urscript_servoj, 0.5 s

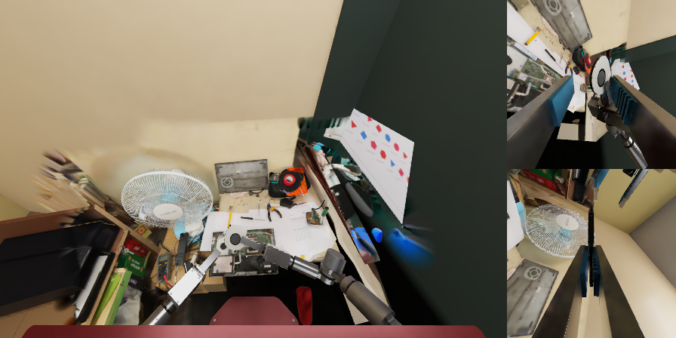R joints 110 -100 67 41 120 -52 -65, 328 34 271, 37 92 8, -41 9 91, 5. L joints -42 -84 127 -114 -7 -8 -42, 271 137 272, 81 -55 -19, -1 -34 94, 43. Torso joints 333. Base. Camera 58 -1 906, 71 0 -70, 0 -100 0
servoj([1.9134, -1.7436, 1.1666, 0.7109, 2.0987, -0.9085, -1.1344]) # right
rq_move(238) # right
servoj([-0.7329, -1.4741, 2.2210, -1.9944, -0.1265, -0.1344, -0.7382]) # left
rq_move(108) # left
set_torso([0.333])
set_base([0.000, 0.000, 0.0000])

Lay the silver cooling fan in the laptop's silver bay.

servoj([1.9738, -1.7813, 1.1904, 0.5758, 2.1435, -0.9961, -1.0999]) # right
rq_move(255) # right
servoj([-0.7274, -1.4634, 2.2407, -1.9856, -0.1530, -0.1813, -0.7637]) # left
rq_move(115) # left
set_base([0.000, 0.000, -0.0004])
